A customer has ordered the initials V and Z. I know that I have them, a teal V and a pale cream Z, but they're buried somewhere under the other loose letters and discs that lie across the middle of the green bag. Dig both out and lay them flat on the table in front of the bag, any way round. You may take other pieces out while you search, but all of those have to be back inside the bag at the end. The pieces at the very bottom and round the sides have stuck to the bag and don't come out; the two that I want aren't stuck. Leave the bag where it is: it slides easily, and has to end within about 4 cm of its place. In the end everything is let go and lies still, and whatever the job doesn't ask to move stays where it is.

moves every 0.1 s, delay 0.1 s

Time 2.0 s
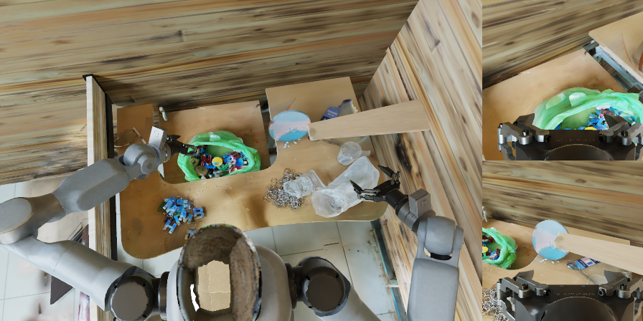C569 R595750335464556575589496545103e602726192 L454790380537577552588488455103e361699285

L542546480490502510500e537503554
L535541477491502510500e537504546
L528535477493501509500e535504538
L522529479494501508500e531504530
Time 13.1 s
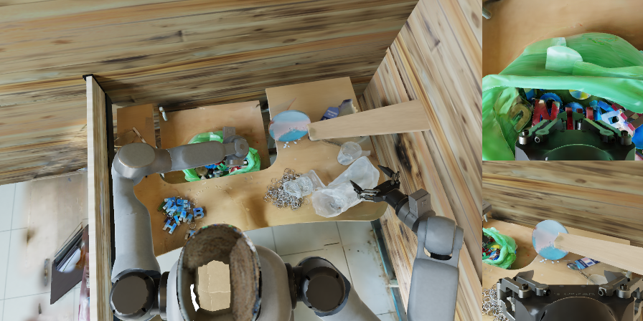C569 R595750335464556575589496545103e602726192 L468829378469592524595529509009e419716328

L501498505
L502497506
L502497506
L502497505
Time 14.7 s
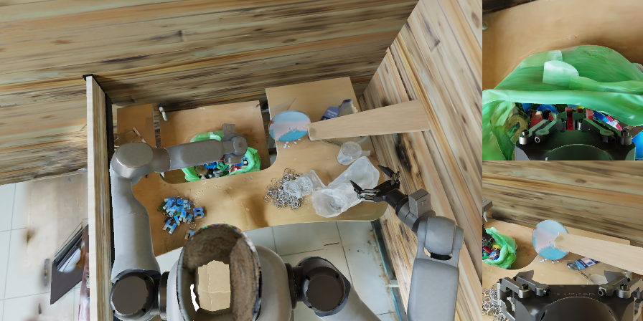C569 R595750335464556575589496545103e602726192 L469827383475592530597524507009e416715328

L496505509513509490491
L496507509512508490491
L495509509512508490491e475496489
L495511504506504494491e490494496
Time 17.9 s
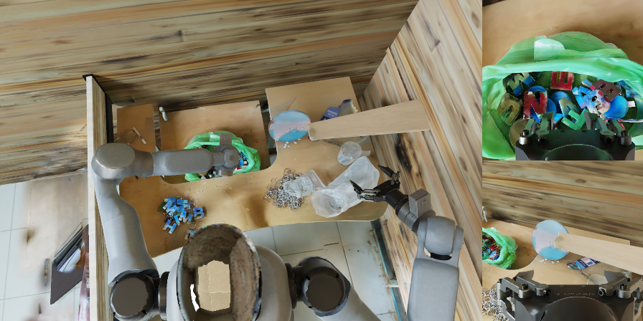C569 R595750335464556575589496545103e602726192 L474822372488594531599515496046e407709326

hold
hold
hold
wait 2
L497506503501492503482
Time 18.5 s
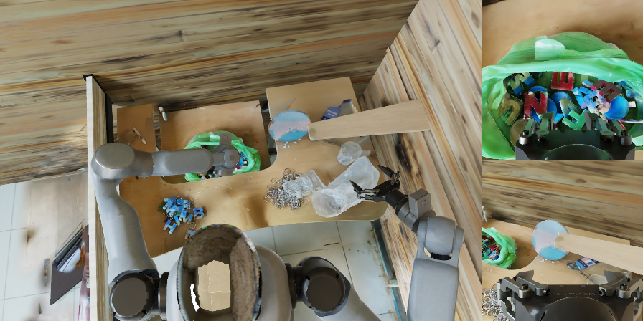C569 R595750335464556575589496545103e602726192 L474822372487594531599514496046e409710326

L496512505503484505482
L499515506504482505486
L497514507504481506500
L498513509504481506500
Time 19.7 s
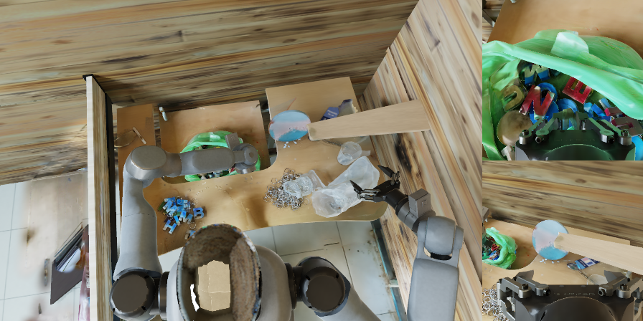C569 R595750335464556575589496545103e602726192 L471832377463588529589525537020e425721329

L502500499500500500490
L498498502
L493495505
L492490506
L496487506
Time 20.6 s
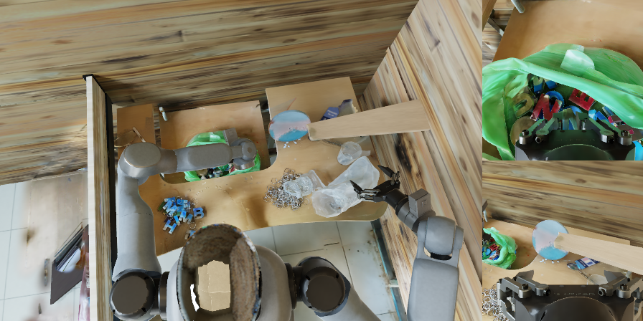C569 R595750335464556575589496545103e602726192 L470823378463588528589526538020e423716329

L504483493
L502494498
hold
hold
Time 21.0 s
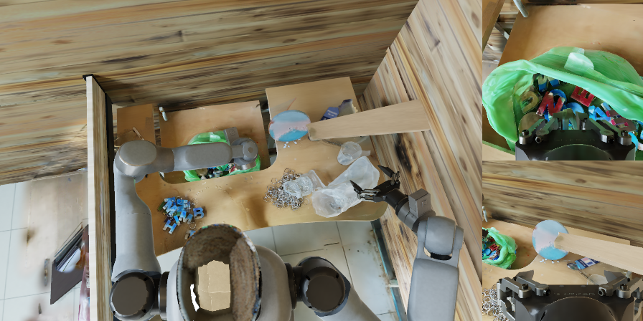C569 R595750335464556575589496545103e602726192 L471818375463588529589525537020e420712329

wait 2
L498500502501502500490e495498499
L493500507502508498490e484495497
L488501510502515496490e469491492
L485501505502521494490e456487487
L489501492500526492490e448485481
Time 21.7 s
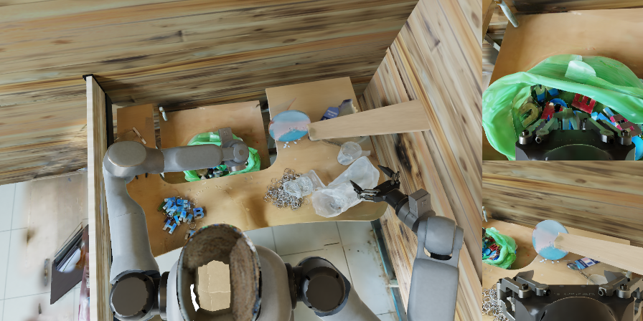C569 R595750335464556575589496545103e602726192 L467818379472589536595520524020e412710327

L493501475498528490490e444484474
L499500458495528489490e445484469
L504499442493527489490e449485465
L508495434492525488490e455487464
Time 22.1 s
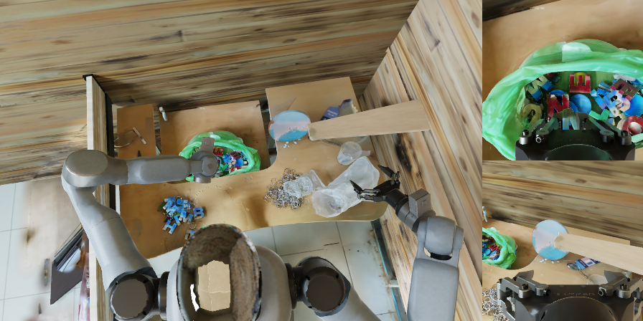C569 R595750335464556575589496545103e602726192 L464819369500592538599506485020e390704317

L510494433491521489490e462489466
L509493444493515492490e473493473
L507494463496509495490e485496484
L503497484498504498490e494498493
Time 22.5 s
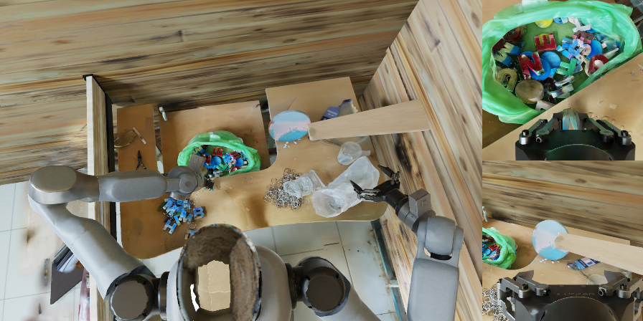C569 R595750335464556575589496545103e602726192 L466817346521594526592490461020e376700305

L501499496
hold
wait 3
L501506500
L501512500
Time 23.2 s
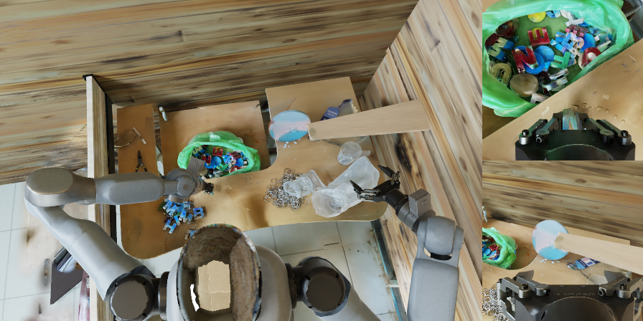C569 R595750335464556575589496545103e602726192 L467816343522594524590489459020e374700304

L500513500
L499509501
L500504501500500500514
L500502500500500500510
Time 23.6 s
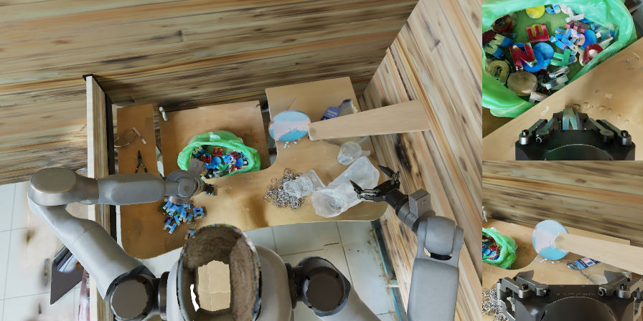C569 R595750335464556575589496545103e602726192 L467820343523594524590489459021e375702305

L500501500500500500507
hold
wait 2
L500495500
L501488500
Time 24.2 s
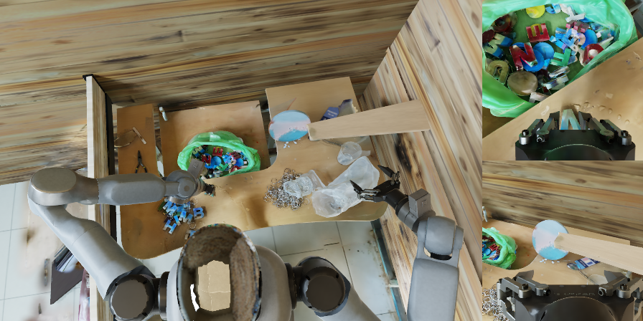C569 R595750335464556575589496545103e602726192 L467820343523594524590489459029e375701305

L502478504500500500517
L503472507500500500517
L502480507501500500512
L500492503
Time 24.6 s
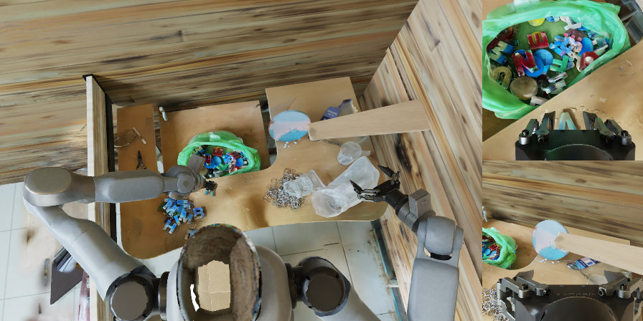C569 R595750335464556575589496545103e602726192 L468812345523594524591489459044e374698304

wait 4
L501501503e501500501
L505503511502502499500e504499504
L510505523505504496500e507499507
L512507532507506495500e509498510
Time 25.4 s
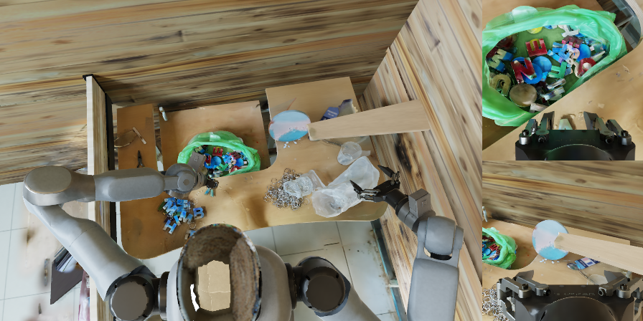C569 R595750335464556575589496545103e602726192 L470812349526593526589488455045e376697305

L514508539508508495500e513498513
L516508542509511495500e516498515
L514509541509514496500e517497516
L512510537508516497500e519497516
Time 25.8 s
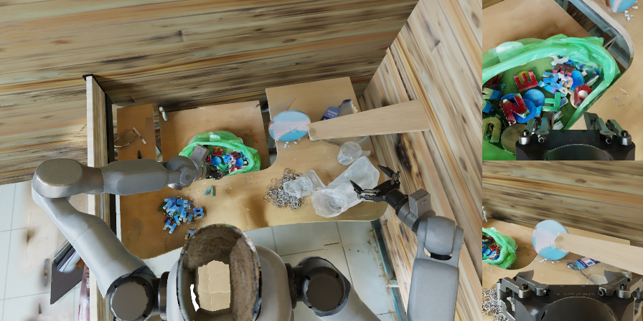C569 R595750335464556575589496545103e602726192 L477815361537587531580487442045e381696310

L510511532508518498500e519497516
L506512525507519499500e519497515
L502512518505518501500e518498513
L498511513503517503500e516498511
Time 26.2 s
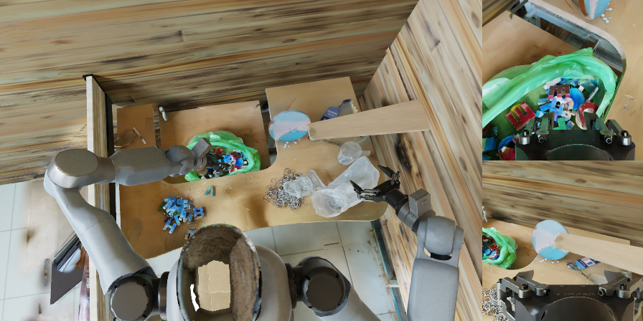C569 R595750335464556575589496545103e602726192 L482819371549583527560491421045e388695315

L496510509502515503500e514498510
L495508507501511502500e511498507
L496505504501507502500e507499504
L498501504501503501500e503499502
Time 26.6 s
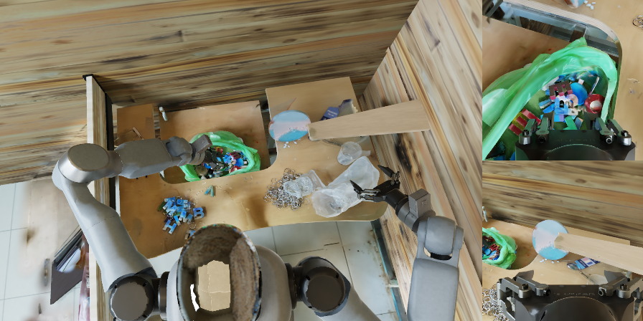C569 R595750335464556575589496545103e602726192 L481823373550585519543495410045e393695319

L501500502
L501499502
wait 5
L503510502
L505518503
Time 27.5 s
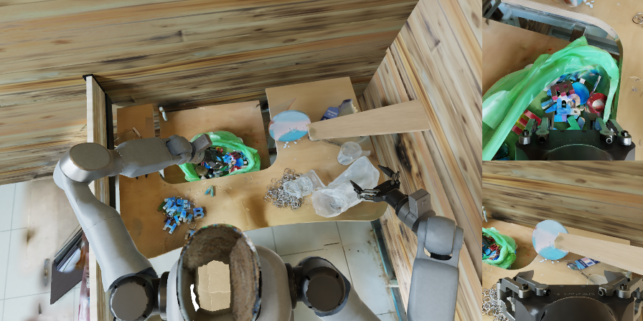C569 R595750335464556575589496545103e602726192 L481824374550584519542495409045e394695319

L504518501
L502511502
L502509502
L502506500500499500485
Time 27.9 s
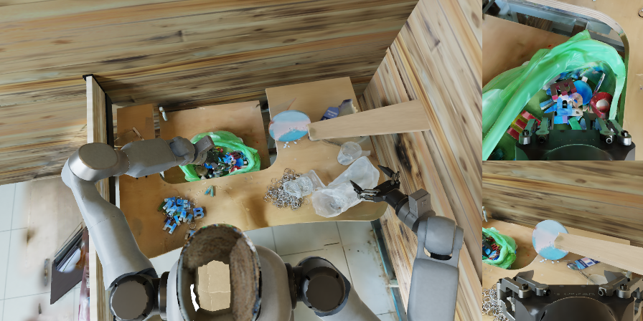C569 R595750335464556575589496545103e602726192 L483829375550584519542495409045e396699321

L500503500500499500485
L500500500500500500489
L500501499500500500493
hold
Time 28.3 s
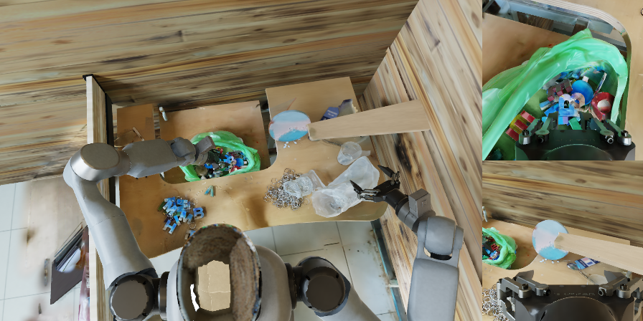C569 R595750335464556575589496545103e602726192 L483830375550584519543495410032e397700321

hold
hold
hold
L498498499498499506500
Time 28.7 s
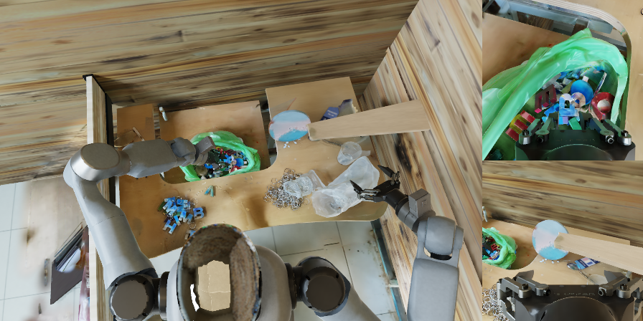C569 R595750335464556575589496545103e602726192 L483830375550584519543495410031e397699321

L496495498496498513500
L495489498500496514500
L489488497505493513500
L492495493503495507500
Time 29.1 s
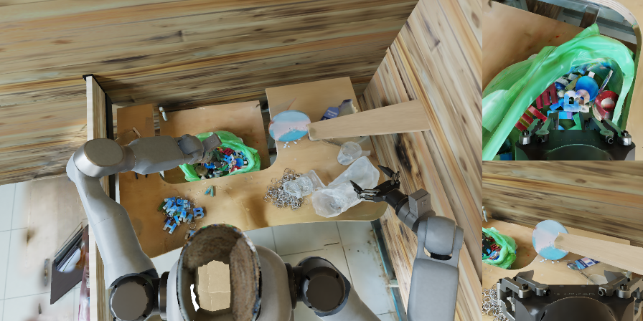C569 R595750335464556575589496545103e602726192 L479828375534591522549503413031e401695323

L501497494
hold
hold
hold
L505499501500502497481
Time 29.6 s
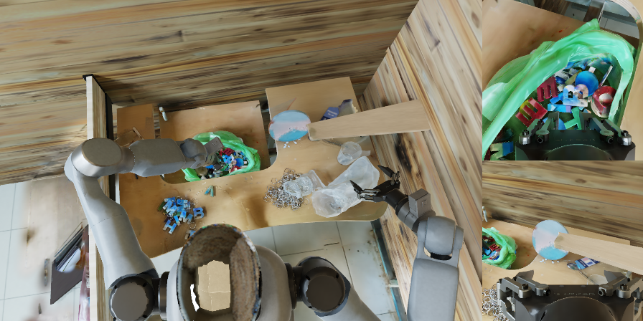C569 R595750335464556575589496545103e602726192 L479827374530592524551506414031e401693323

L510499502501504495481
L509500504501503495486
L504501502
L503501502500501497500
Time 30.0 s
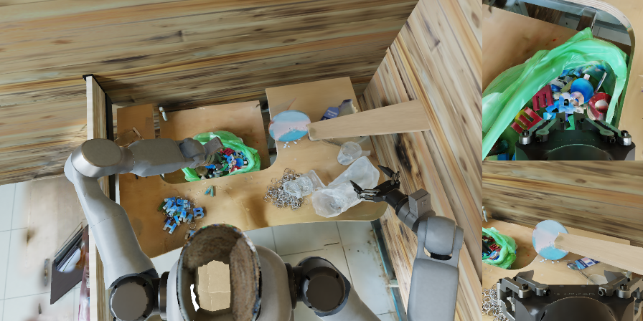C569 R595750335464556575589496545103e602726192 L482827374536590523548503412013e400694322

L505501502501502496500
L504502502501502496500
L504502501500502497500
L503501502500502498500
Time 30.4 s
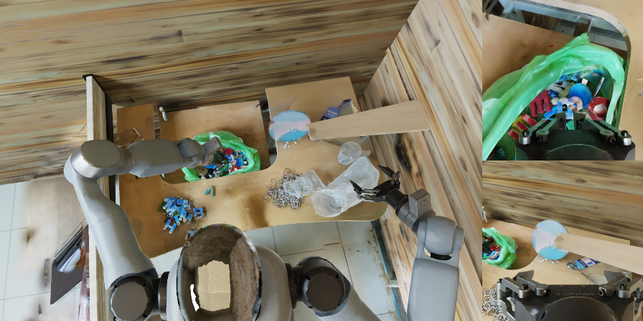C569 R595750335464556575589496545103e602726192 L484827374542588523545502411012e399695322

L503501502
L503502502
L503502500
L502501500
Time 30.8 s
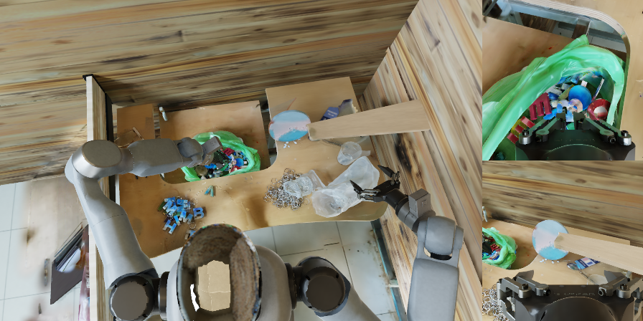C569 R595750335464556575589496545103e602726192 L485827375543587522544501410012e400696322

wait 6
L502503502
L504506503
L504507502
L503506502
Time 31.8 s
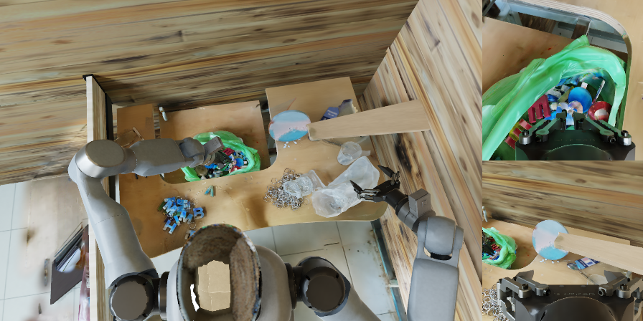C569 R595750335464556575589496545103e602726192 L487829375543587522544501410012e401698323

L502503501500500500487
L501501501500500500487
L500500500500500500491
L500500500500500500492
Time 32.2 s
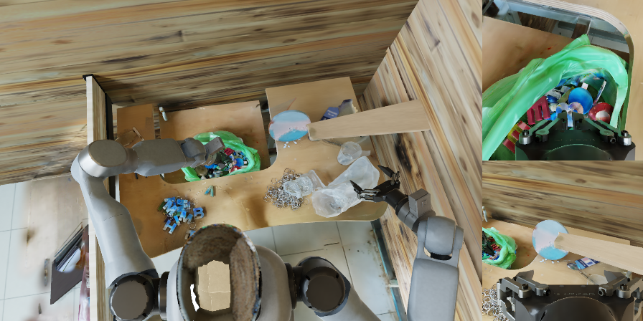C569 R595750335464556575589496545103e602726192 L487830376543587522544501410009e402698324

L500500500500500500492
L500496499
L499493499
L494490497500495505492
L488489495500491511492
L496491493499496507492
L502496495
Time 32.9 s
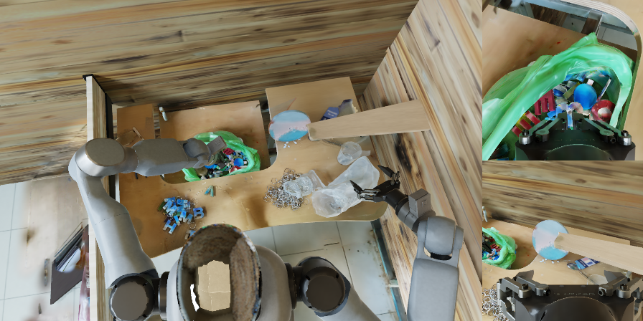C569 R595750335464556575589496545103e602726192 L484827375534591526551505414008e402695323

L498500499
L498501499
L498500500
L498500500
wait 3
L490500499499505507492
L480500499498509513492
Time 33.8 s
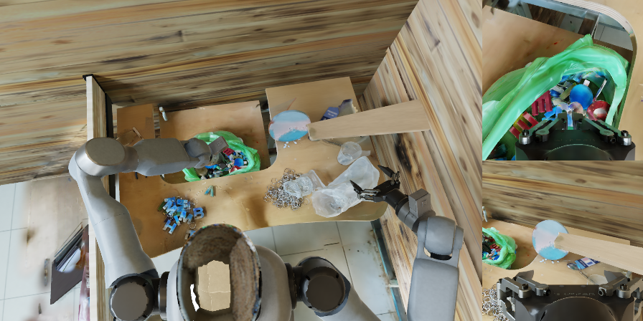C569 R595750335464556575589496545103e602726192 L484826374532592524549506413008e404693324

L478499502498511515492
L475501502497511516492e531478508
L479503502497511516492e537481509
L483504504497511516492
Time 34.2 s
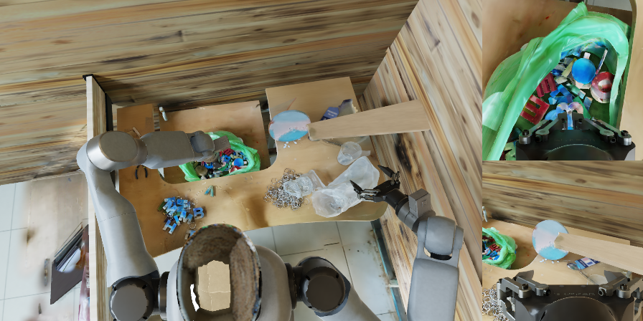C569 R595750335464556575589496545103e602726192 L473827373512598516530511405008e414686326

L491506503498506509492
L497506504
L498505501500500500514
L501502499500500500505
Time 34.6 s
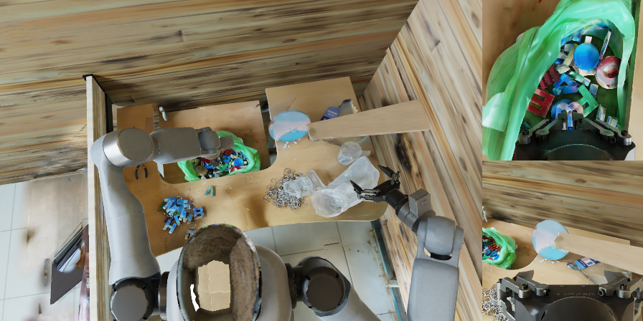C569 R595750335464556575589496545103e602726192 L471829374504599514524512404009e421685328

hold
hold
L502501499
L502501499
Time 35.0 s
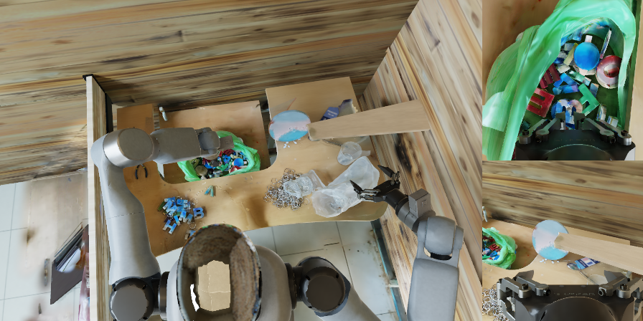C569 R595750335464556575589496545103e602726192 L470829375504599514525512404013e421685328

L502501499
L501496498
L500490498
L504490500505506497500
L507493502509512495500
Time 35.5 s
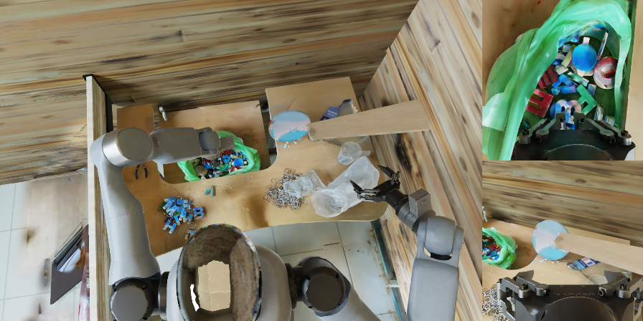C569 R595750335464556575589496545103e602726192 L471827375505599516523514404013e420684327

L510498497510515495504e490494496
L513498499510515495500
L515500499510514495500
L515500501510514495500
